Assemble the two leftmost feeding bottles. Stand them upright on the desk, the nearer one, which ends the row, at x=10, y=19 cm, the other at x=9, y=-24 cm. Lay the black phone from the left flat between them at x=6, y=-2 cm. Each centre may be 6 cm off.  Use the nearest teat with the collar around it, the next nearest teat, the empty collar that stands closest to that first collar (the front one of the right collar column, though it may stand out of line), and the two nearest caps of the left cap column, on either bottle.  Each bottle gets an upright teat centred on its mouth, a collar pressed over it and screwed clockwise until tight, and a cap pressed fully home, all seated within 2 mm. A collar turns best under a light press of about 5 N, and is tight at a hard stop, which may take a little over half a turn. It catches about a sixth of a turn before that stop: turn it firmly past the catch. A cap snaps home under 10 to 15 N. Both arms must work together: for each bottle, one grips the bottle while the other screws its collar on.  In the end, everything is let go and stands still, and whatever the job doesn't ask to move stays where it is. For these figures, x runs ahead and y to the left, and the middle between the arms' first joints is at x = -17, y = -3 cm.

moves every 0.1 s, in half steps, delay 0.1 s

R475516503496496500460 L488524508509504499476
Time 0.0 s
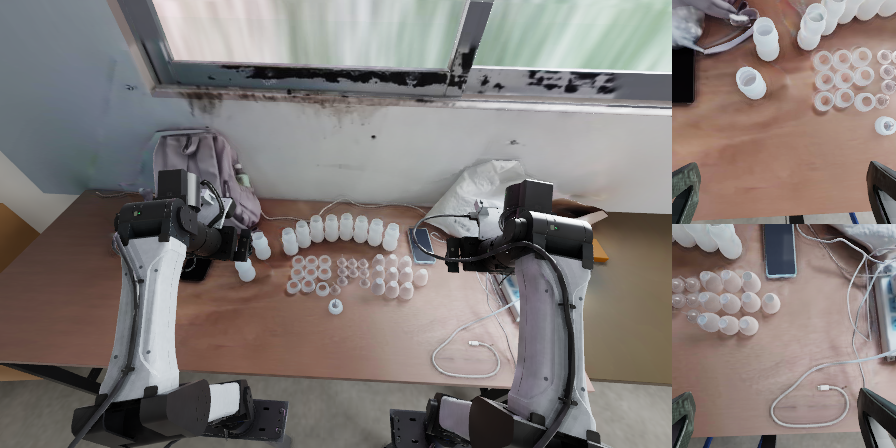C548 R574626332503588548600500494099 L439624344503588548600500493098

R449532507488492502460 L475548518516510498476
R456528506491496501460 L482536512516510498488
R455528509491498501464 L488530508521516496500
R448536511489498500476 L487528516530520495500
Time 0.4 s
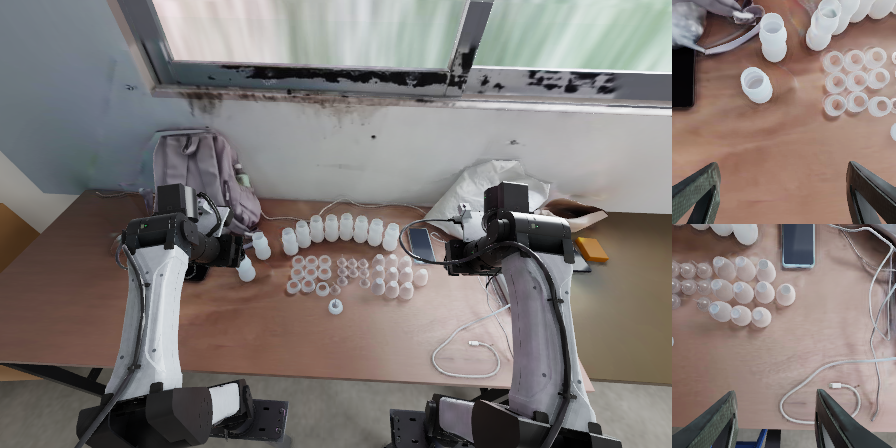C548 R568630332500590543600501499040 L435633346504586551600500493074

R434544514487496501493 L480542516533522494500
R454534511489500500500 L494530510524520495500
R455534514490502498500 L497530512526522495500
R446536515490500498500 L492528520533524494500
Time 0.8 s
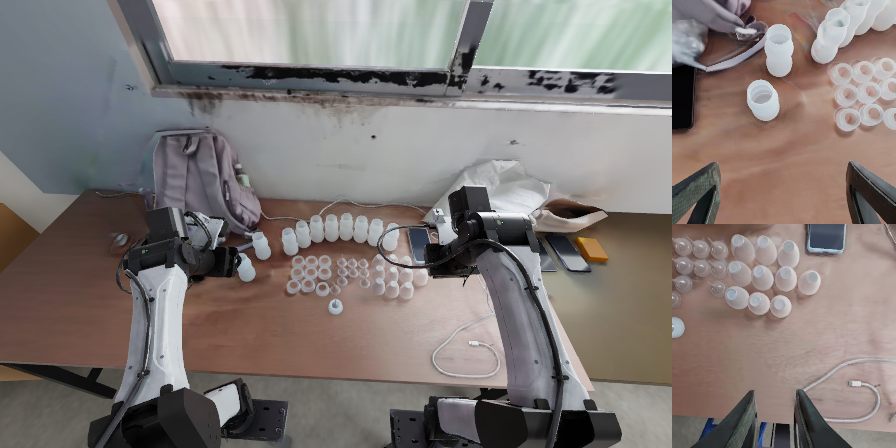C548 R558636333497593535600501505025 L430642349508579561599499488074

R433546516488496497500 L483540519534524492500
R452536512490500498500 L495528511526522494500
R452534511492500499500 L499526513526524494500
R447536513492500499500 L494530519533524494500
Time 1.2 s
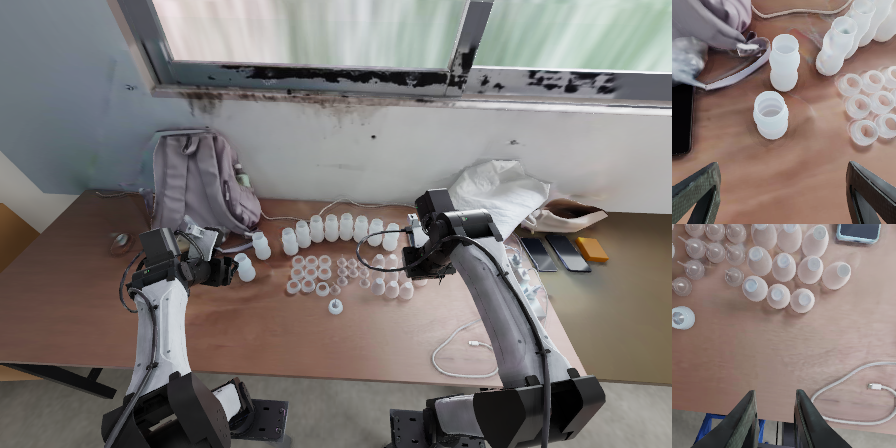C548 R548642334497596529600501509025 L425650352514570570598498482074

R431544515490496498500 L487542521534524492500
R449536514491498496500 L498536514524520490500
R450536512493498497500 L501534513522522489500
R444538514493498497500 L496530516527522492500
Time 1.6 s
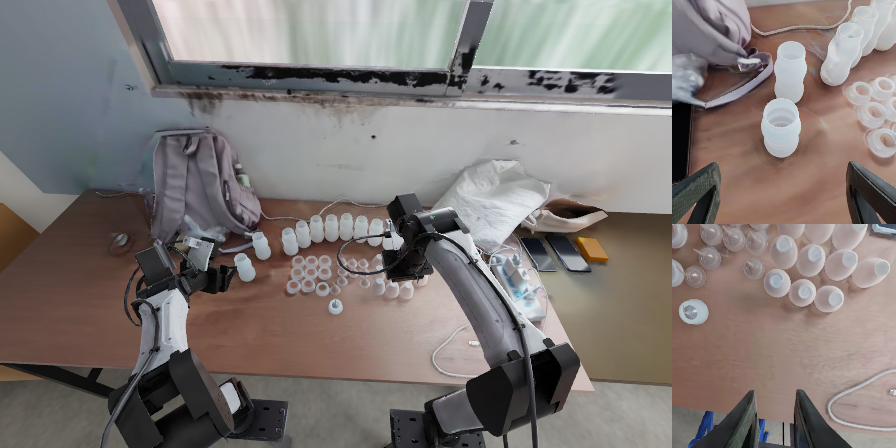C548 R539648336496597522599501514025 L421658355520559578597499475074

R431544515490496498500 L491542518530524491500
R448536511491498496500 L501534509522520489500
R446532515494498498500 L506530507522522489500
R439528518496496498500 L504524510526522489500
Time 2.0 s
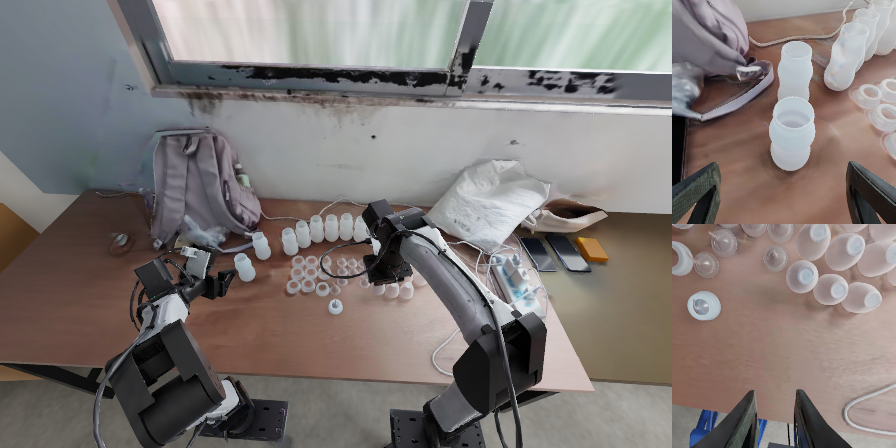C548 R530655336498599514598500518025 L418665358527549583595499469074

R424534521494494500500 L502534512529524488500
R440522520 L507528503520520489500
R441522523499498502500 L513524501519520486500
R434524524499496502500 L509520504524522488500
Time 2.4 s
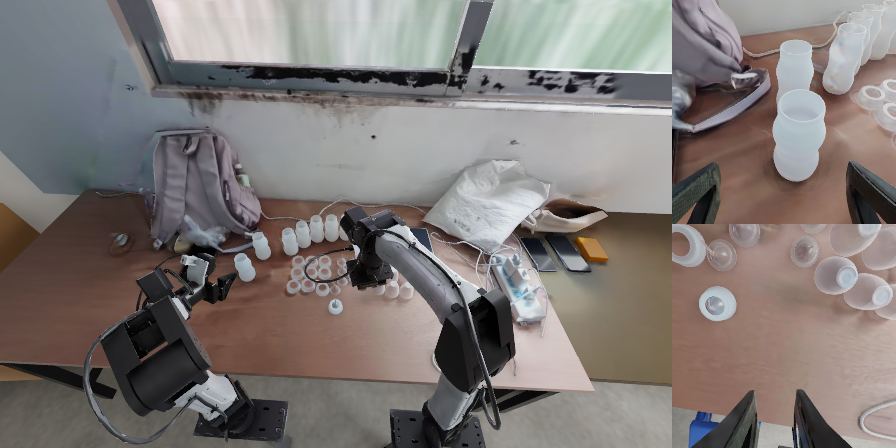C548 R521663337500600507598498522025 L417672360535538586593500462074

R423536524497494503500 L507532503523522486500
R439528518497496503500 L512526496515520485500
R445532518497498503500 L515520495515518485500
R444534520498498504500 L512512498518518488500
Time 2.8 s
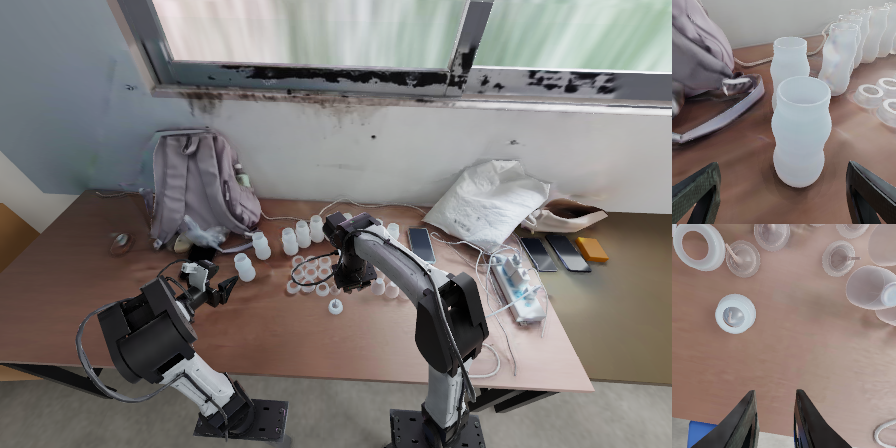C548 R513670339503600503597497526025 L416678362542527586590502456074

R443542518 L512520496513518484500
R447542513497498503500 L513520495509516482500
R461522510 L511508494508514486500
R465518511 L509506493505512487500
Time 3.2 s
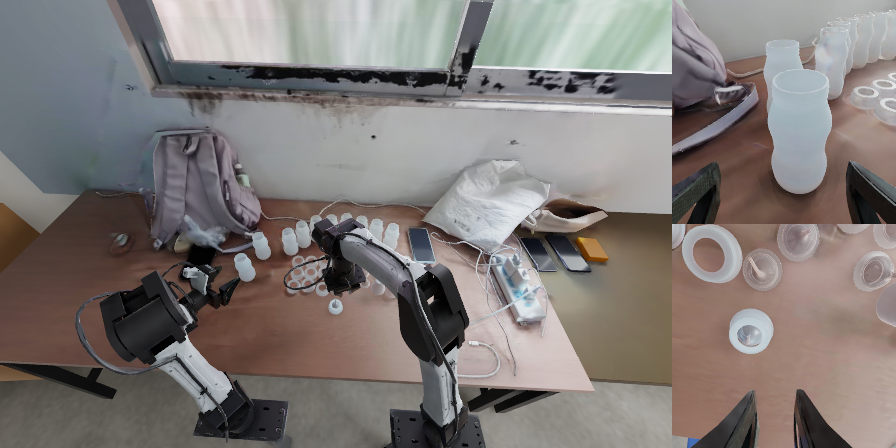C548 R507678340504600499596496528025 L417681363548519585587502450074

R467514512504502506500 L507504494508510490500
R469516511502502505500 L506506496508510490500
R473518508 L507508494505510489500
R475516507 L508508492502510490500
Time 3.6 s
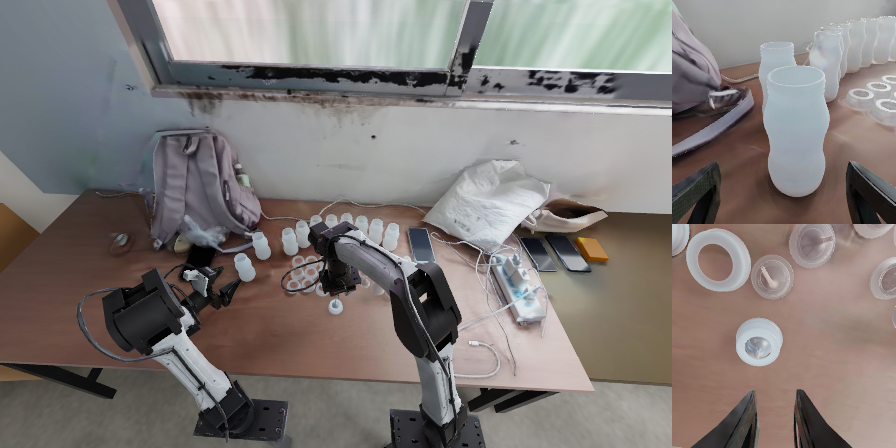C548 R505681341504600499596496527025 L418683364552514584585502448074

R474514506 L505504493503508493500
R474514505 L502500494505508493500
R477518503498500504500 L502502496505508493500
R480516502 L502502496505506493500
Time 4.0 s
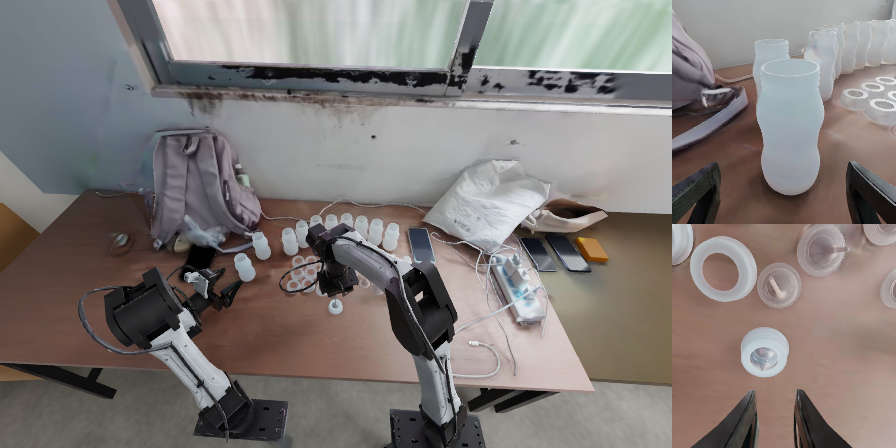C548 R503683342504600500596497527025 L418684363554512583584501446074

R482510501 L502498496502506494500
R481504503 L502498496500506494500
R483500504 L502496496502504496500
R483500504 L499494497
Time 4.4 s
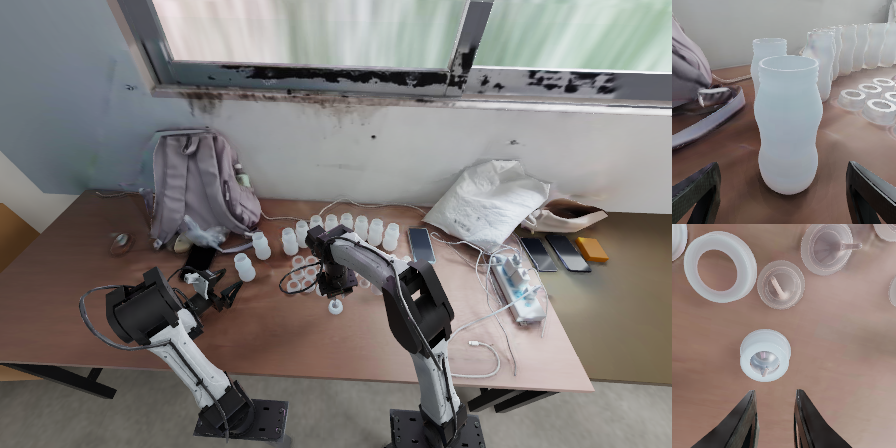C548 R503685342504600498596496527025 L418685363555511583584500445074

R483500504 L499496497
R486500503
R490498504
R493496506
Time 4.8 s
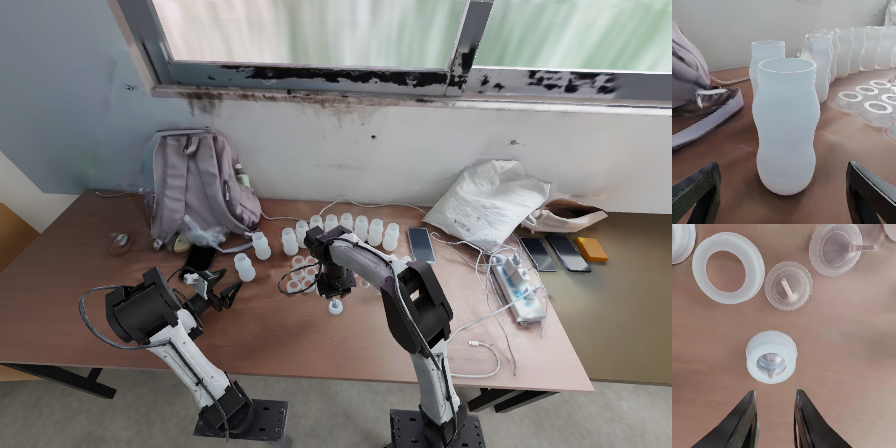C548 R502685341503600498596497527025 L419685363556510582583498444074

R496496505
R497498503
hold
hold
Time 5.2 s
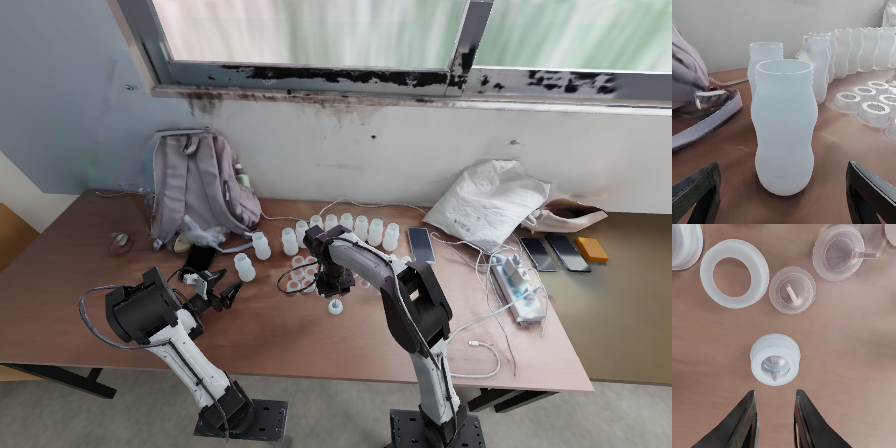C548 R501685342502600499596498527025 L419684363556509582583499444074

hold
hold
R500512496 L508512516
R499524491 L516522528
R504530486 L520530530495500496500
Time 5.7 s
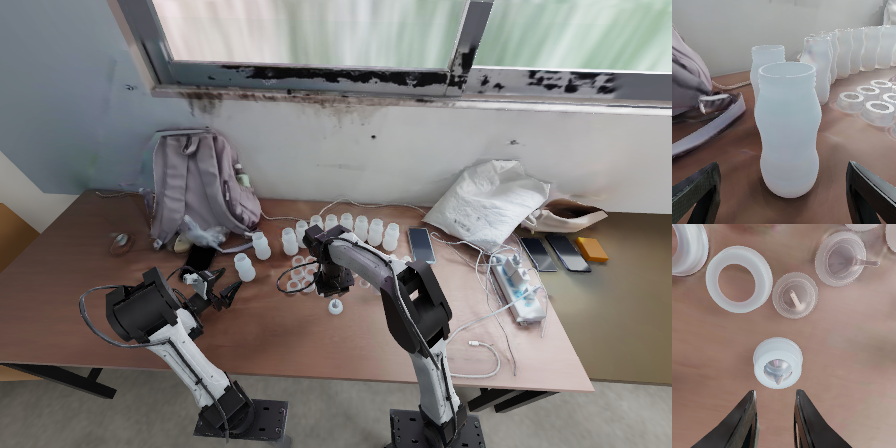C548 R500685343501600501596499527025 L418684364556508583583503444074

R513538479493500495500 L524526531492498494500
R514536482493500495500 L520516530495498496500
R513536484493500495500 L518512529496496498500
R514534482493500495500 L514512523494496498500
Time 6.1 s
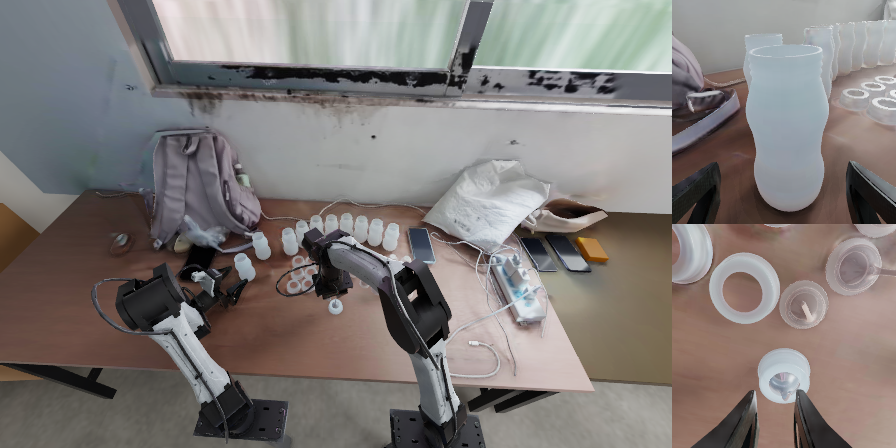C548 R499688343500600502596499527025 L421688367557508582582502443074

R514530482493500495500 L511508520494496498500
R514526482493500495500 L511506522
R513524484493500495500 L512506522
R514524482493500495500 L515506521
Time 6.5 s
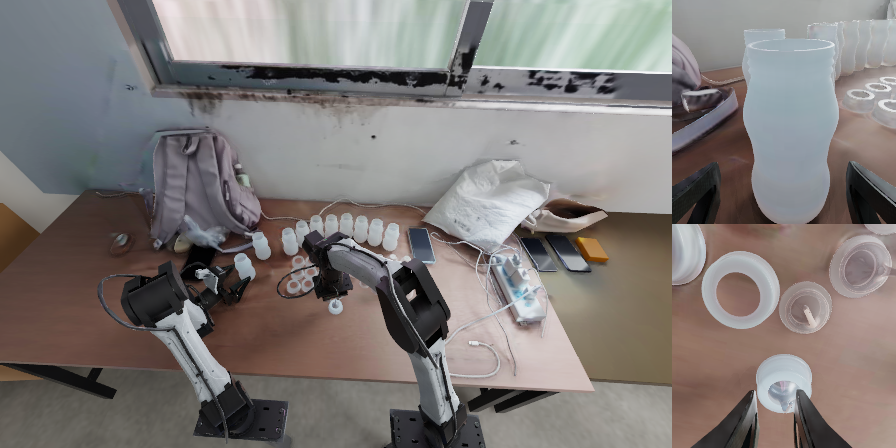C548 R499690343500600502596499527025 L423689370557509582582500443074

R514524482493500495500 L513506521
R514522482493500495500 L509504515
R514520482493500495500 L506504511
R514518482493500495500 L505502509
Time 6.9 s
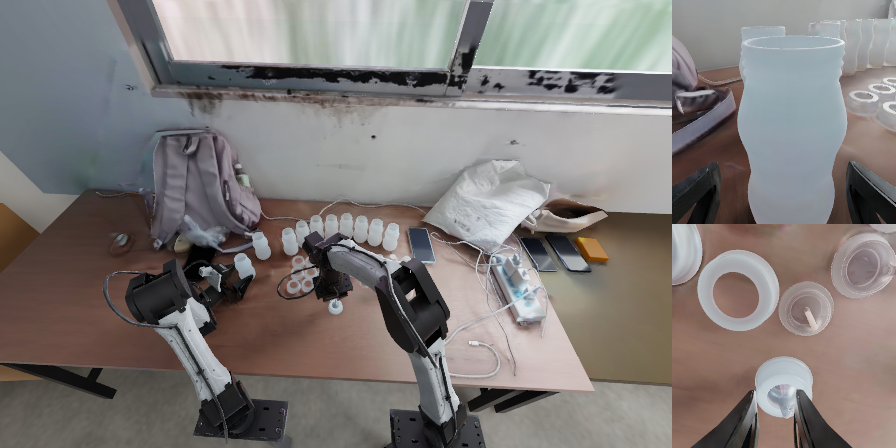C548 R499691343500600501596499527025 L424689372557509582582500443074

R513518484493500495500 L506502507
R510512487 L506502507
R508508492 L506502507
R504504495 L504502506
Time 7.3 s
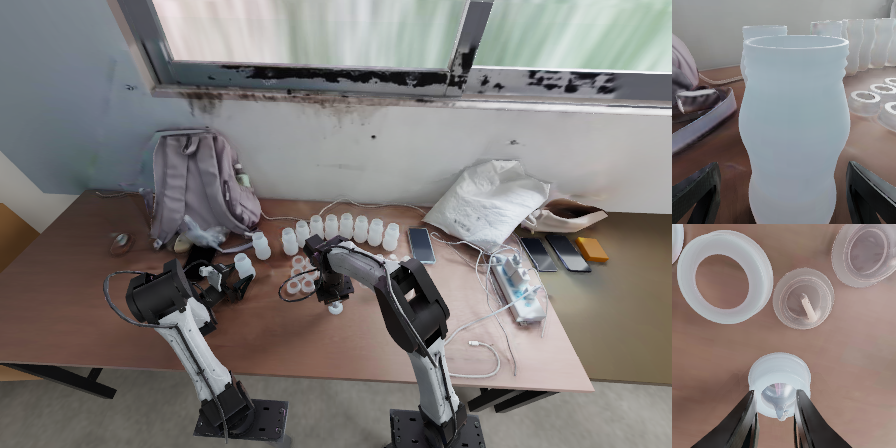C548 R501693341502600499596498527025 L424689372556509582583499444074

L503502503
hold
hold
hold
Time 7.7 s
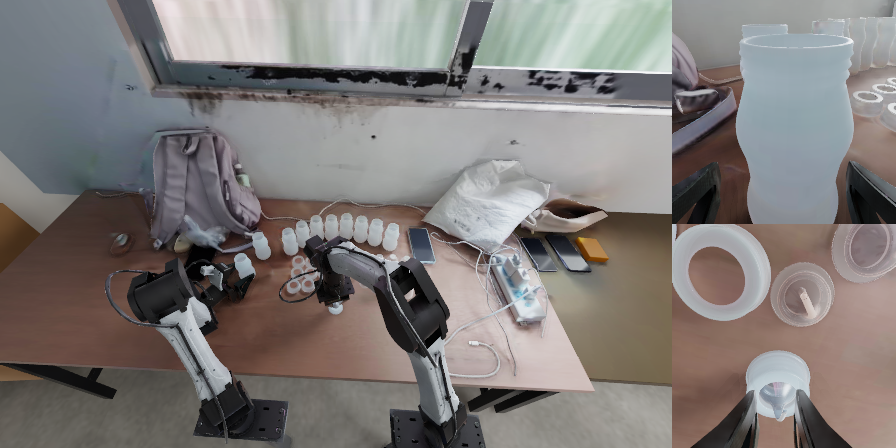C548 R501693341502600499596498527025 L425690373556510583583499444074

hold
R500500500500500500475 L501500498500500500460
R500500500500500500475 L501500498500500500460
R500500500500500500491 L501500498500500500460
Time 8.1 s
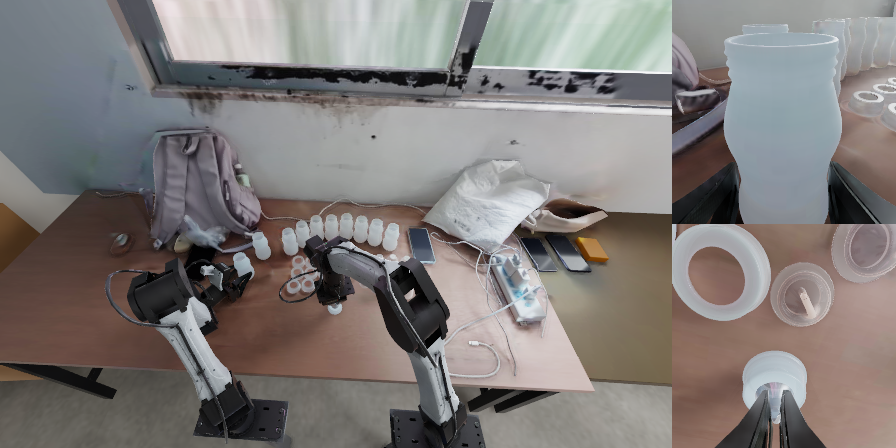C548 R501693341502600499596498527009 L425690373555510583583500444051

R500500500500500500491 L501500498500500500460
R500500500500500500491 L501500498500500500460
L501502498500500500460
R500480500 L506480496498502499490
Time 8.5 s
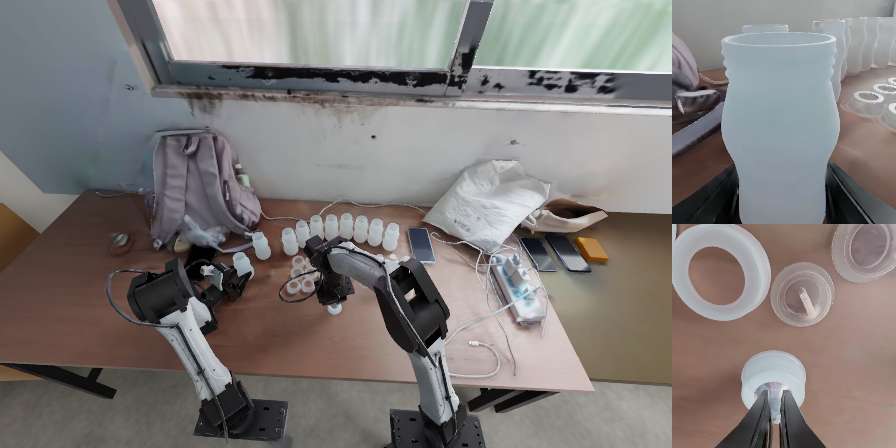C548 R501693341502600499596498527009 L425690373555509583583500444049

R502460501 L509462493
R504428502 L539438475499512502490
R501398513508500506491 L568420457501520507490
R506382518511500509491 L583424452504526510490
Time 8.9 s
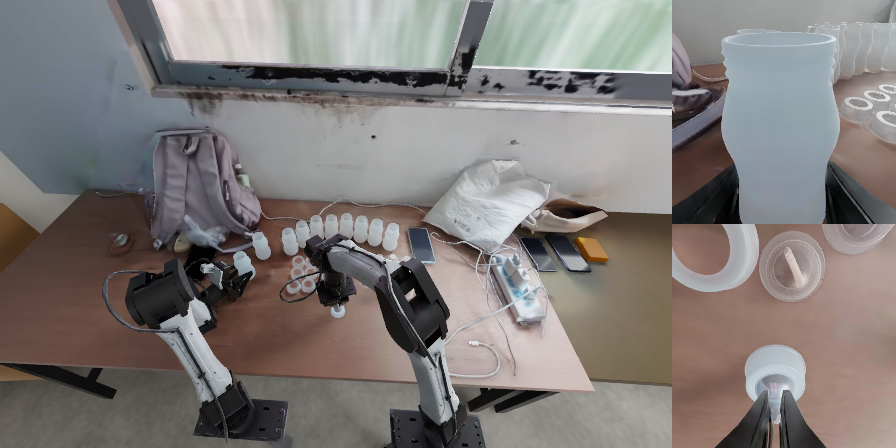C548 R503690338506600493596496528009 L428687371557513581582493443049

R516374520515500511491 L584434453512528514490
R520370519516500513491 L582452454512528514490
R515400521516500513491 L557468463510520508490
R528416520517498511491 L558474465511520509490
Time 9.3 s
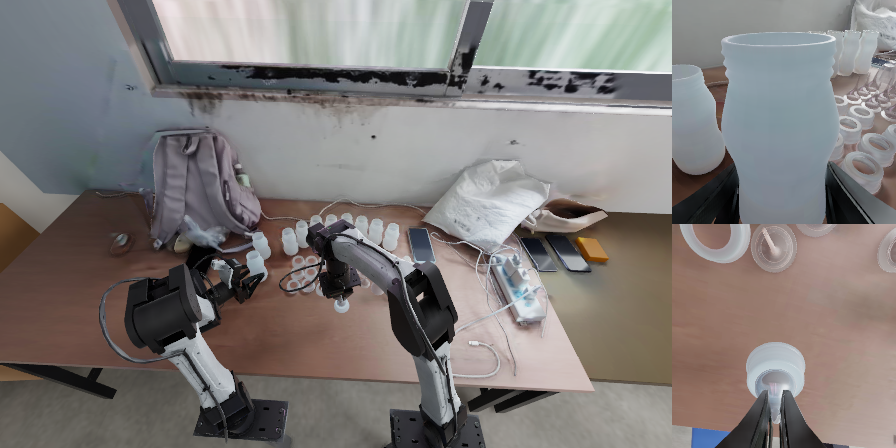C548 R506677337506600493596496527009 L440679365567516573574494433049

R547422513515498511491 L570482462508522506490
R568414509515498511491 L587484456507526505490
R553428507516498509491 L559484466507518505490
R556438500512496507491 L558486465505516504490
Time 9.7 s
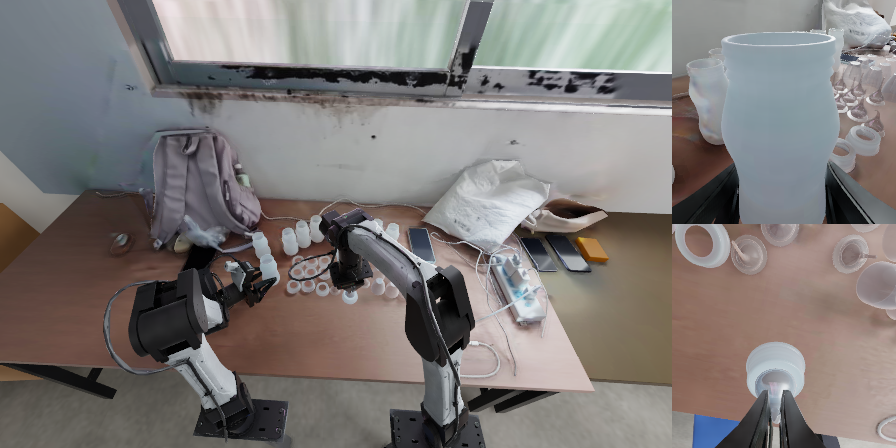C548 R513669339503600497597498525009 L451677360574516566567497426049

R565448494511494505491 L565488464505518504490
R579444492511494505491 L582490458503522503490
R560448497511496505491 L555492471503514503490
R560446497514494504491 L553492472504512502490
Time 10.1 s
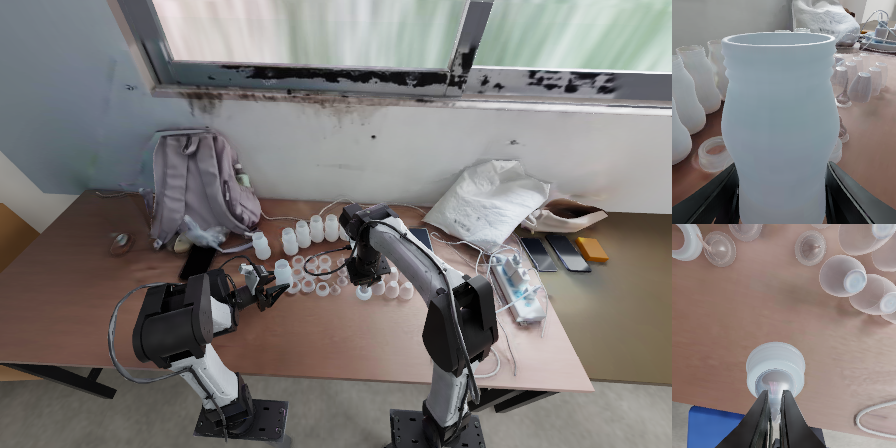C548 R523663339501600500597499525009 L463677356580517557558497419049

R565450494512494503491 L560492471504512502490
R579444492512494503491 L578494463501516503490
R561450495514496504491 L553492472499510502490
R553454492514494502491 L550492478502508501490
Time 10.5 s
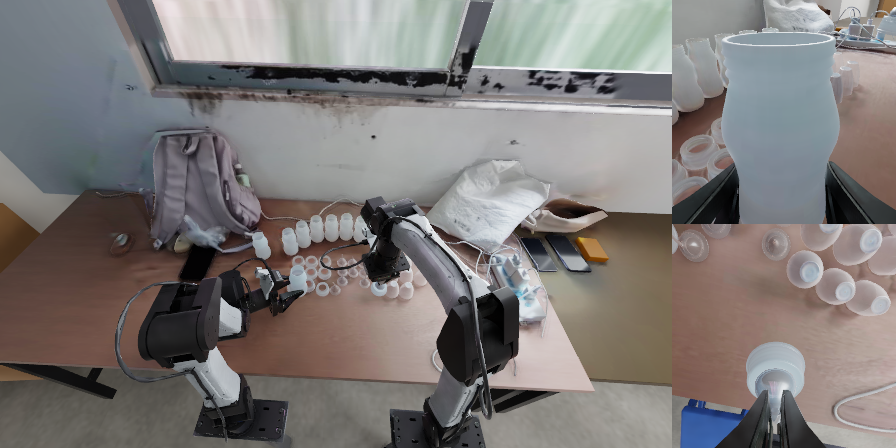C548 R533658339500600503597500524009 L474677351585518549550499414049

R557460487513494501491 L559492477502508501490
R566458486515494500491 L576500469498512499490
R552462489513494501491 L548504479494506500490
R545466486511494500491 L548508483492502499490
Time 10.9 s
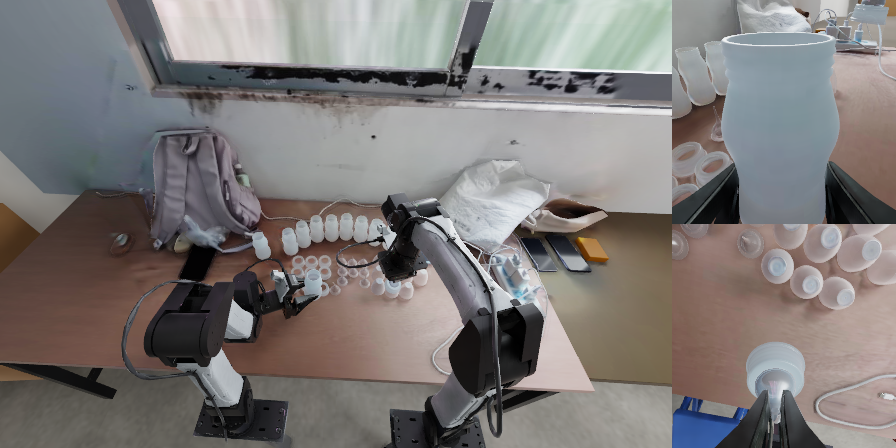C548 R541655338499600507597499525009 L485676347589516543543502410049

R543472485510494498491 L558512481494502500490
R551472482510496498491 L575516475492506499490
R538472486510496498491 L547518485489500500490
R537474485510496498491 L547516491492498499490
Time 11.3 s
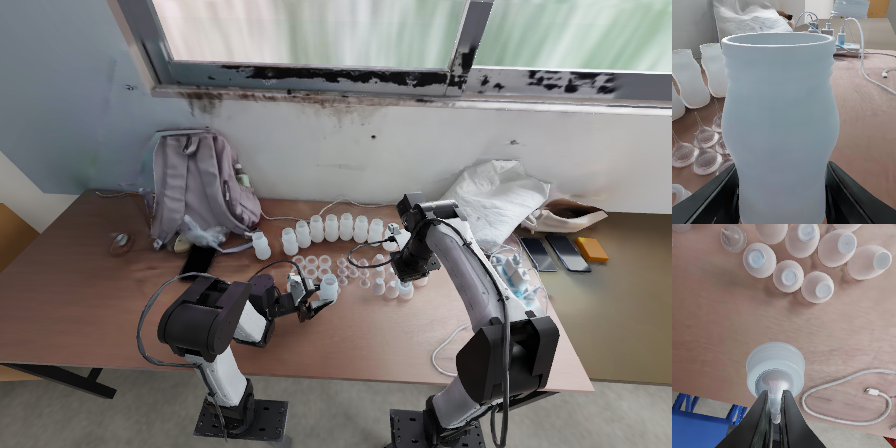C548 R547653337499600509597499525009 L496676344591516537537502407049

R535478484507496499491 L555512492
R542478483508496497491 L573516487494500500490
R530478486507496499491 L548510498494498500490
R526478485507496499491 L549506507
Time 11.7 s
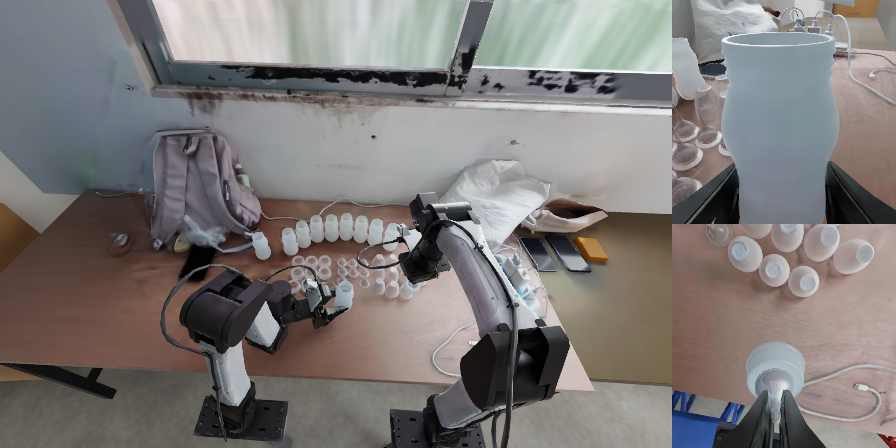C548 R552652336500600510597498526009 L507679340593517533534499406049

R526480485507496499491 L561500510502496496490
R528480484507498499491 L579504502
R521480485507498499491 L553502509502496496490
R519482486507496499491 L552500511502494496490
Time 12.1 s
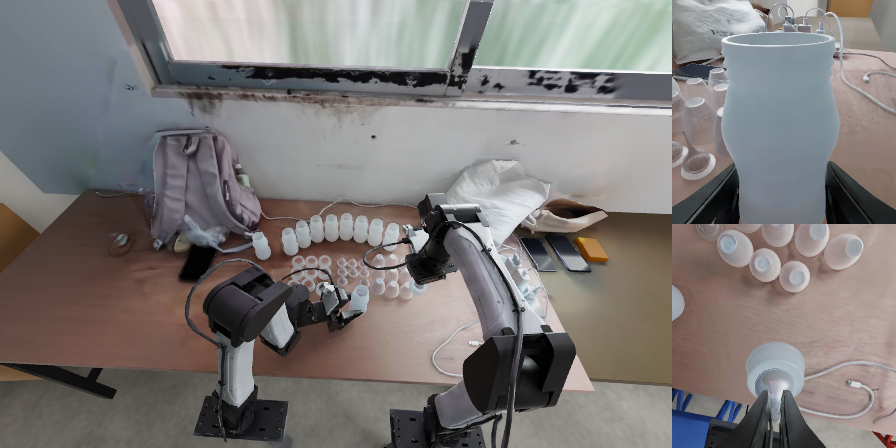C548 R556652335500599510597497526009 L518681338594517531531499405049

R520482484505496498491 L563500511502494496490
R523482486505498498491 L581502503502498496490
R518482488507498499491 L555498508502496496490
R516482487507498499491 L554498510502494494490
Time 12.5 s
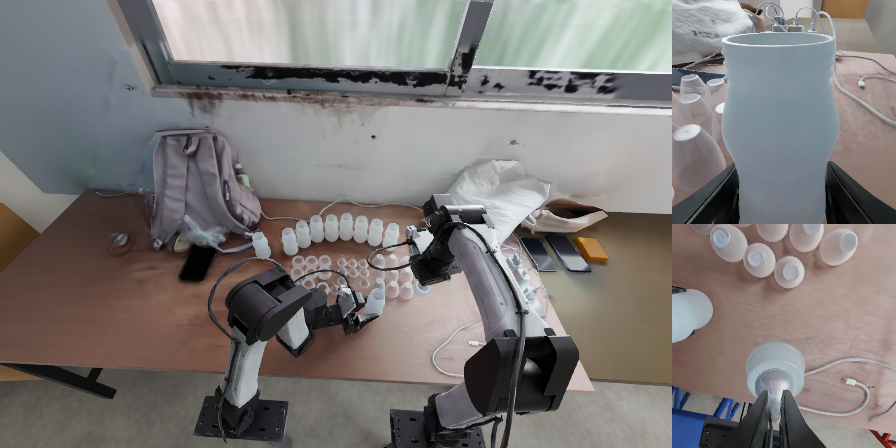C548 R558652334500600510596497527009 L529683336594516529529498404049

R516482487507498499491 L563498509502494494490
R518482488507498499491 L579502502502498494490
R515482489507498499491 L581502503502496494490
R511482489507498499491 L582506506502494494490
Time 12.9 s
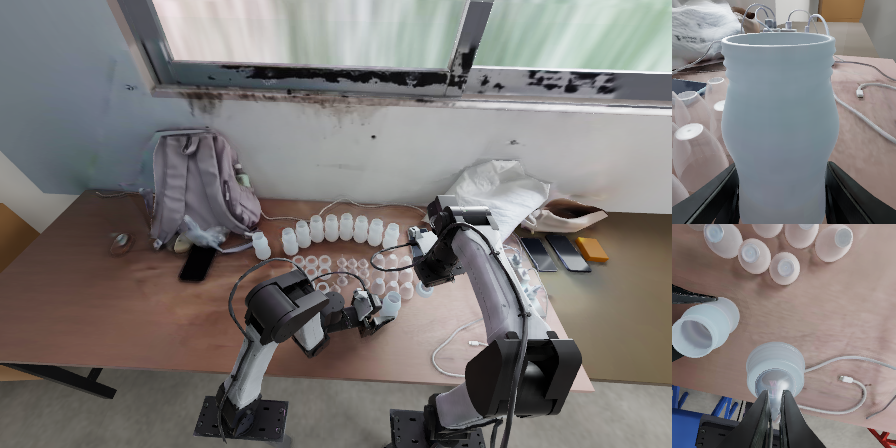C548 R560652333500600510596497527009 L540684335595514528528499404049

R508482490507498499491 L570506508502494496490
R506482492507500499491 L570508509500494496490
R508482492507500499491 L568506509500494496490
R508482492507500499491 L558506507500494496490
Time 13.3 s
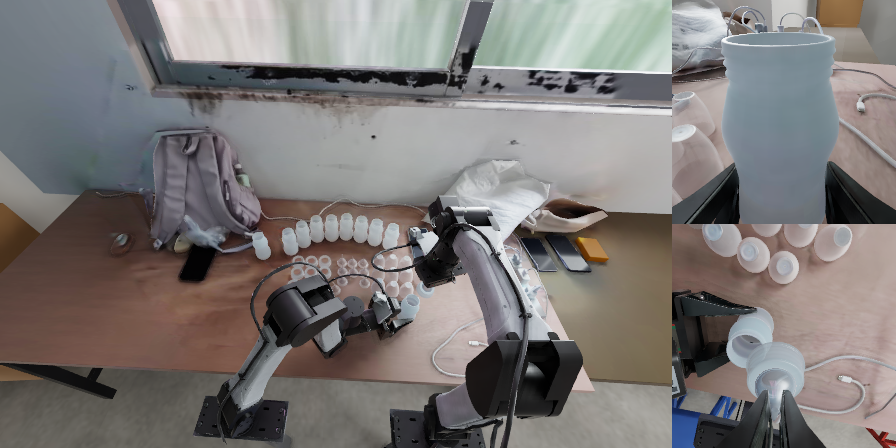C548 R560652333500600510596497527009 L553686334595511528528500404049

R505484493 L538510507499494497490
R504492495 L523514512501494498490
R503512497494500500491 L514516512
R505524498489500500491 L511512511
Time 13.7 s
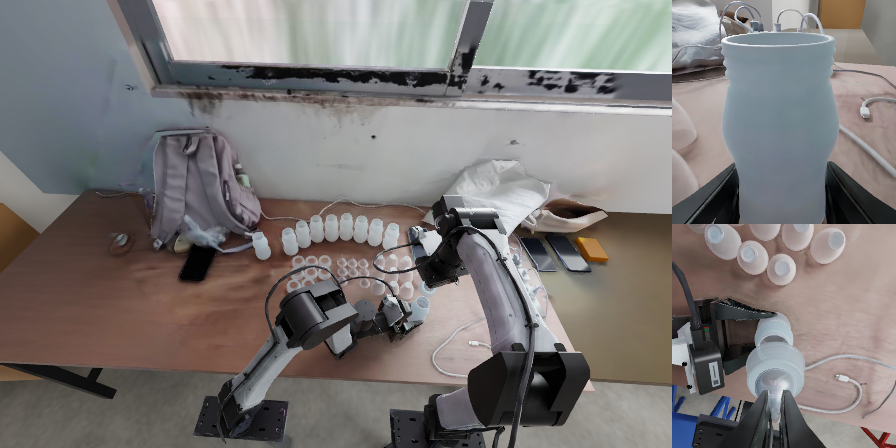C548 R560650332501599513596496527009 L559689334595510529529499404049

R504532500486500498491 L510504508
R502530501487500499491 L506504507
R501532503487500499491 L504504506
R503530503489500500491 L502504505
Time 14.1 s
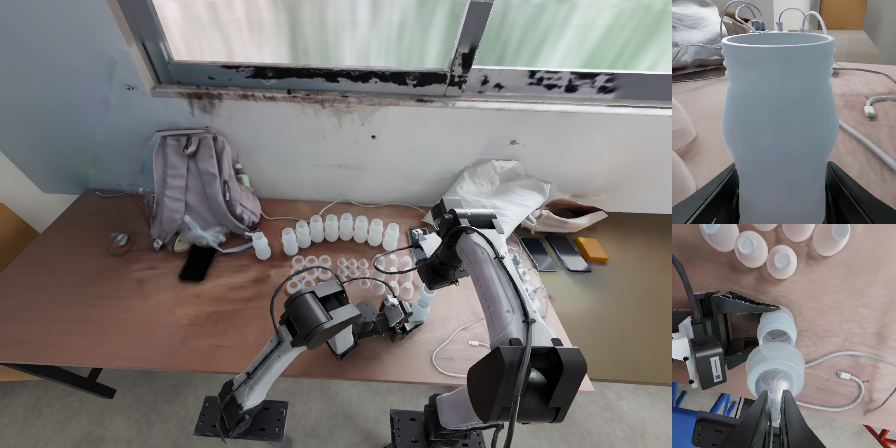C548 R561652331501600509596497527009 L560690334595509529530499404049

R502530505489500500491 L502504505
R504532506490500498491 L502504505
R501532507492500499491 L502504505
R502530510494500500491 L502504505
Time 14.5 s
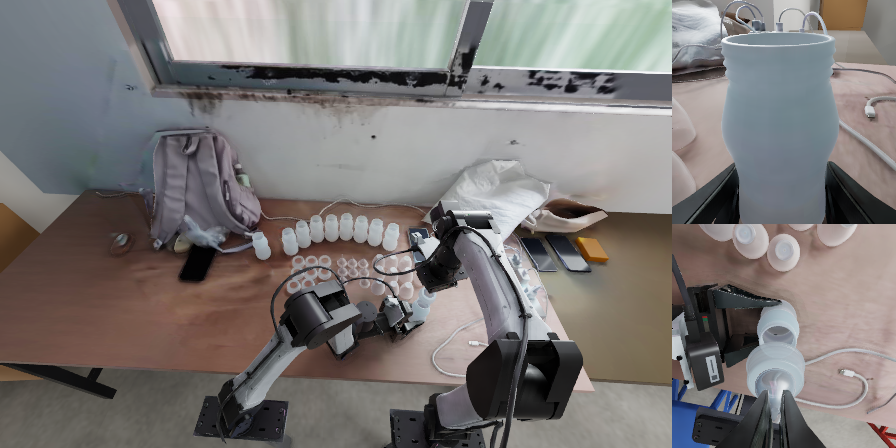C548 R561655330501600506596498527009 L560690335595509529530499404049

R502524510 L501504503
R502518510 L501504503
R501516509
R501514509
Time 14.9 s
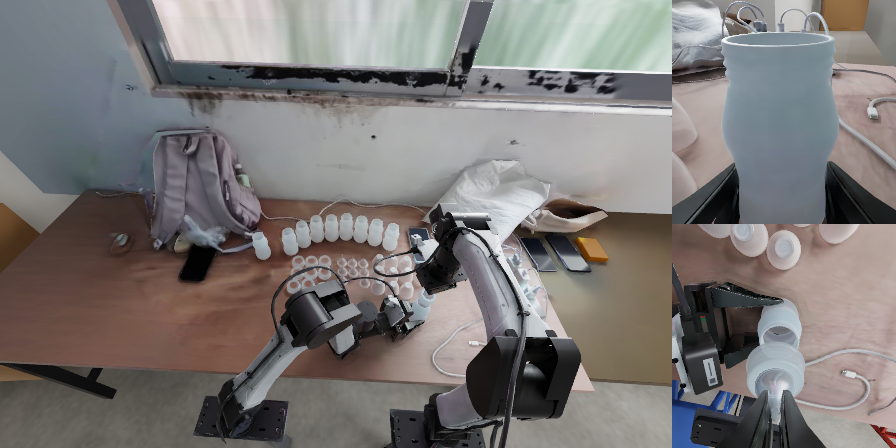C548 R561656330501600505596498528009 L560690335595508530530500405049

R501514509
R501514509
R501512507
R500506504
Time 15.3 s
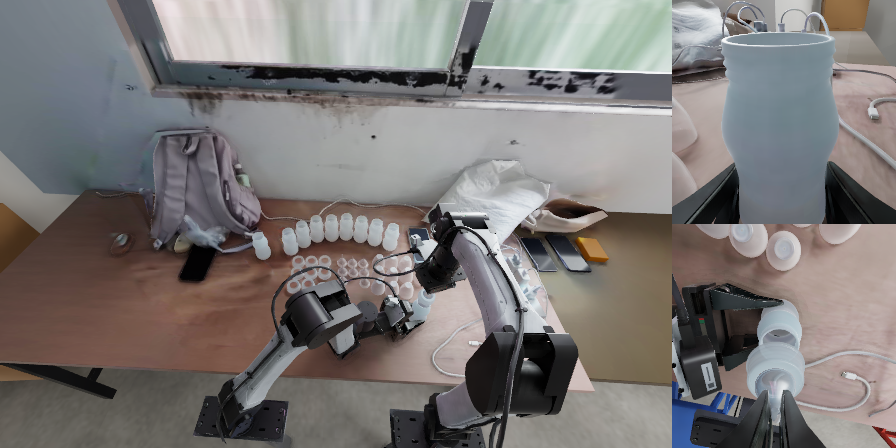C548 R561657331501600504596498528009 L560690335595508530530500405049

hold
hold
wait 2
R500508504498500499505
R501514507
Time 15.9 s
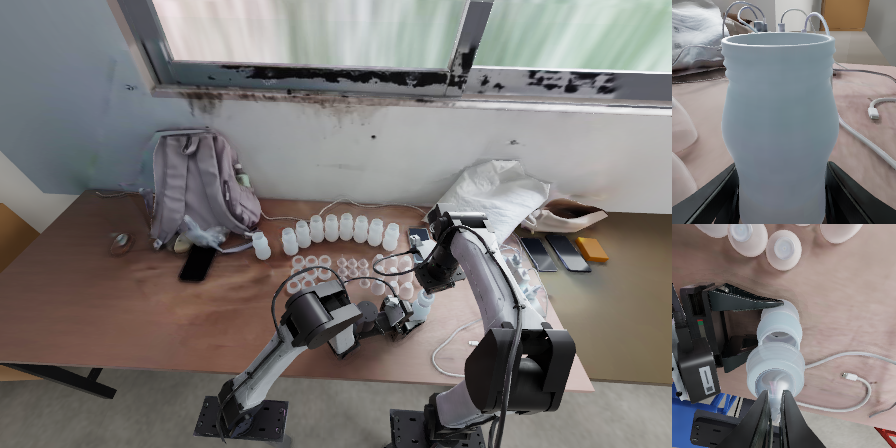C548 R561658331501600503596499528009 L560690335595508530530500405049

R501518507496500500500
R499516502
R500516500496500500500
R501518498496500500500
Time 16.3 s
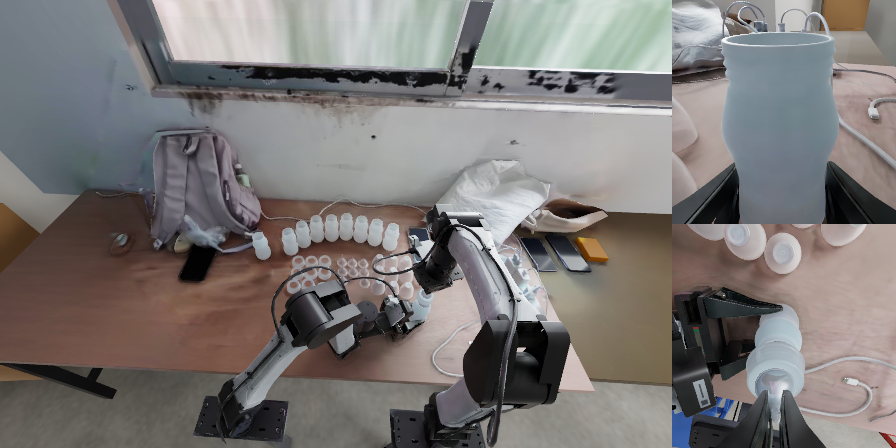C548 R561660333500600501596499528009 L560690335595508530530500405049

R502518496494500500500
R500516496
R501508498
R499504497
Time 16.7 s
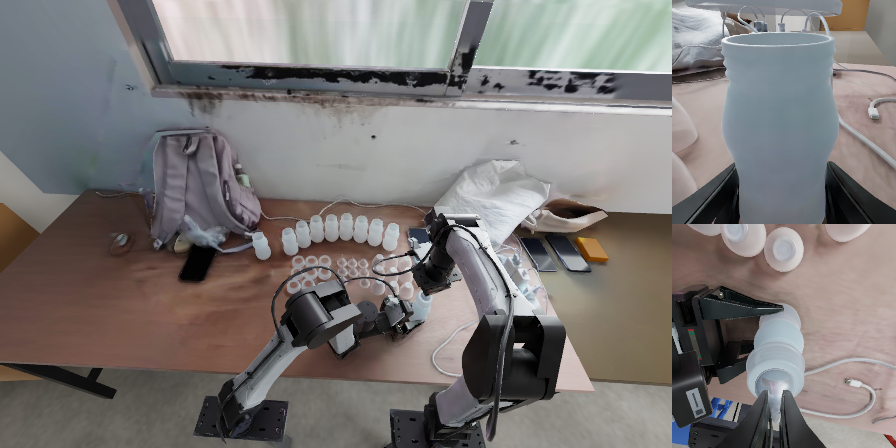C548 R561663333500600499596500528009 L560690335595508530530500405049

hold
hold
R502504496
R504506495
R504504495
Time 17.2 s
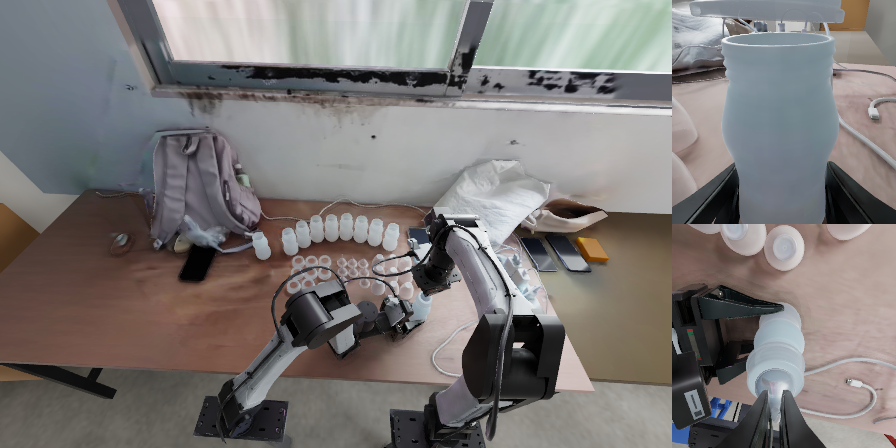C548 R561663332500600499596500528009 L560690335595508530530500405049

R503500497
hold
hold
hold
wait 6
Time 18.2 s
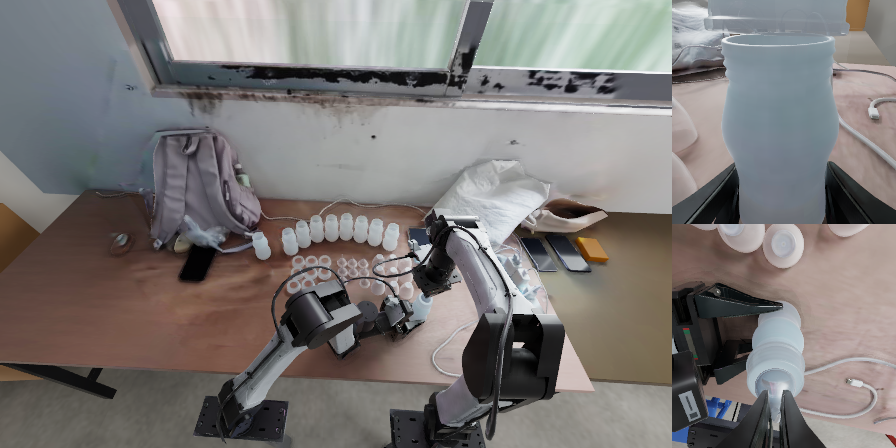C548 R562664332500600498596500528009 L560690335595509530530500405049

R500498500
R500504500
R500510500
R500512500
R498512499
R500512500
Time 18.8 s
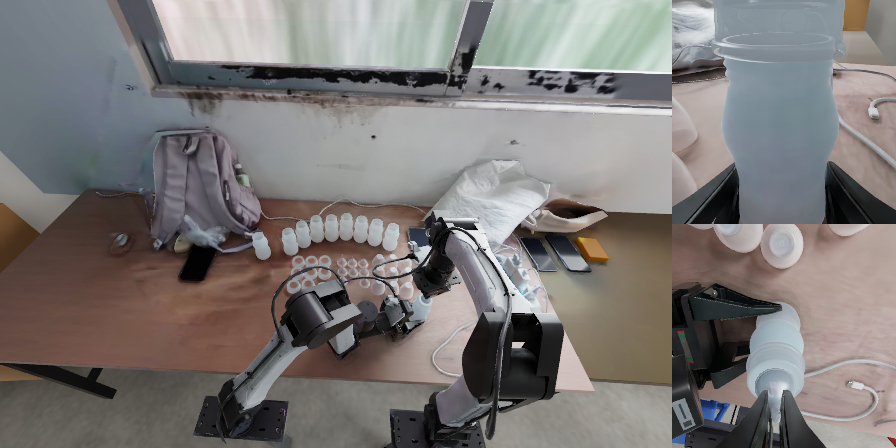C548 R562666332501600498596500527009 L560690335595509530530500405049

R498510499
R498506499
hold
hold
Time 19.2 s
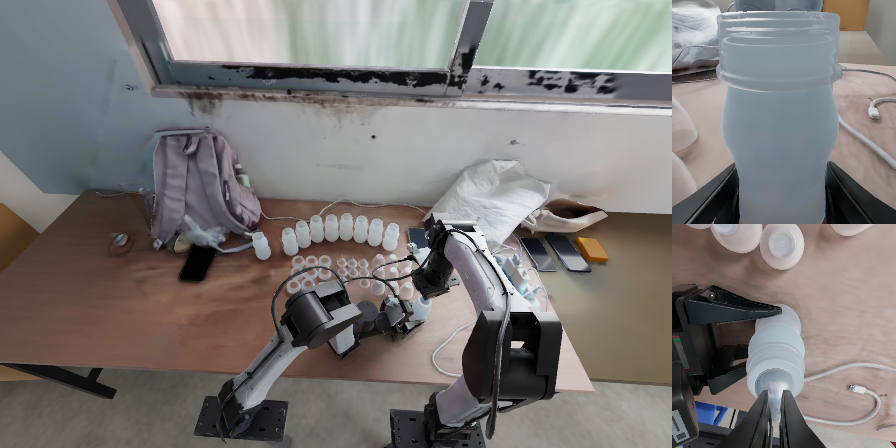C548 R562667332501600498596500527009 L560690335595509530530500405049

hold
hold
R498498499502500501516
R498498499502500501516
R500498500500500500510
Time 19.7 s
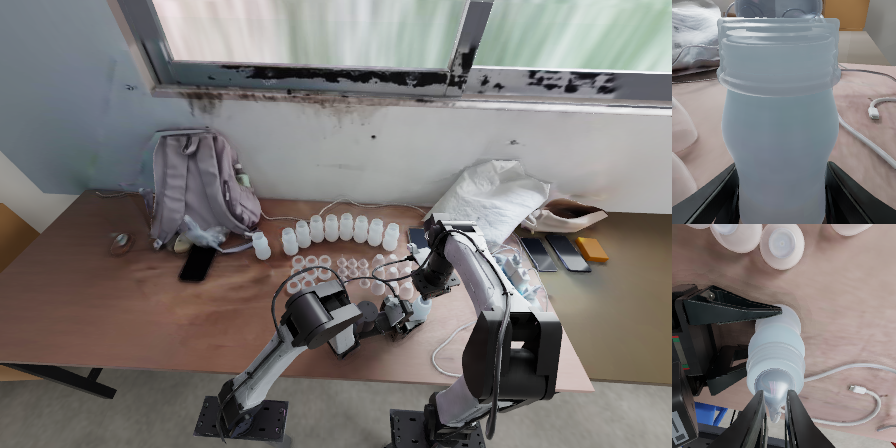C548 R562668332501600498596500527019 L560690335595509530530500405049

hold
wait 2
R500498500502452501500
R500496500502404501500
R500498500500366500500
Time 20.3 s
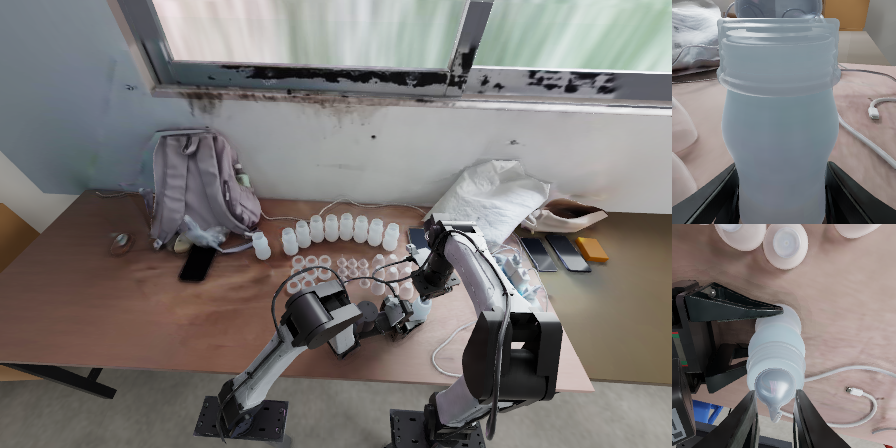C548 R562668332501600498593500537024 L560690335595509530530500405049

R500498500500346500500
R500500500500336500500
R500500500500332500500
R500500500500330500500
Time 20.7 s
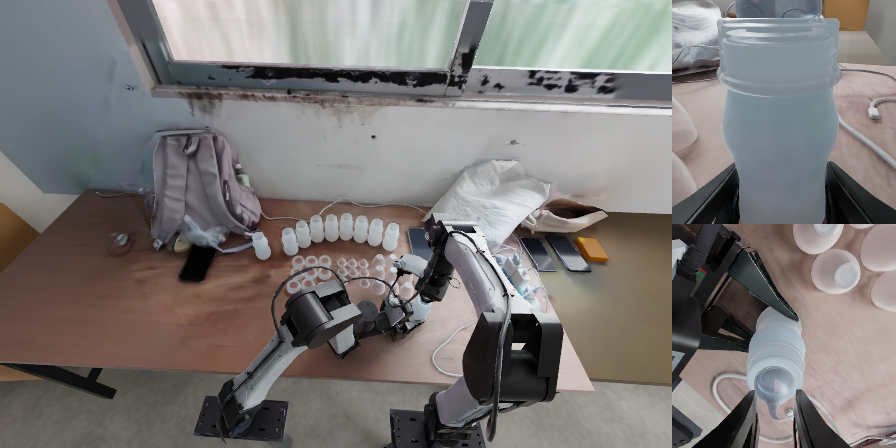C548 R563667333500600499546501589024 L560690335595509530530500405049

R500500500500330500500
R500510500500376500538
R500520500500424500538
R501522498498462499518
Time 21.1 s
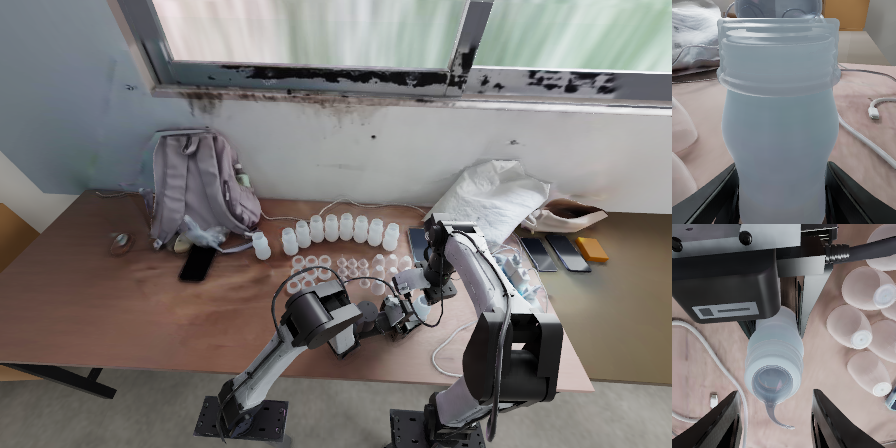C548 R564668336499600500475500597052 L560690335595509530530500405049

R500522496498480499500
R500520496498490499500
R500522494496494500500
R500520496
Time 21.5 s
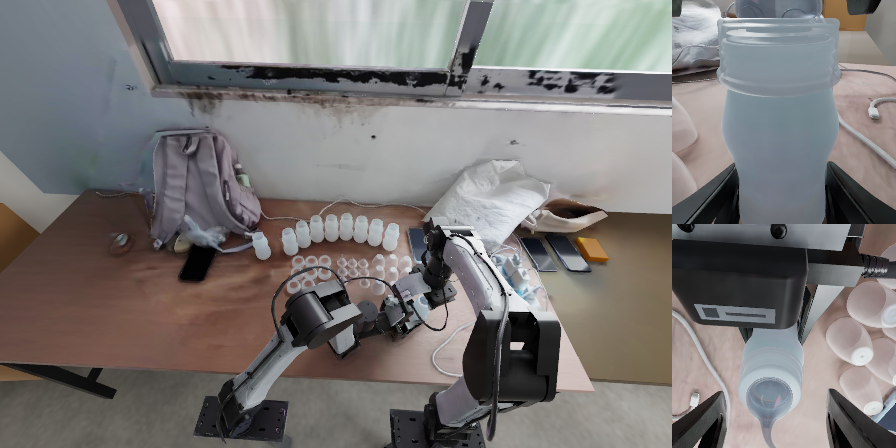C548 R564671336499600500465500594061 L560690335595509530530500405049

R500516496
R500512496
R500510496
R499508497
